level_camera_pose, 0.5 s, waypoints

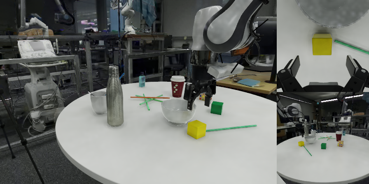R 223 255 634, 0 100 1, 85 0 53, 88. Camera 363, 0 29 96, 100 0 0
R556564409500600501585500553088

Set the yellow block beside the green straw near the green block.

R556562408500600500585500553087
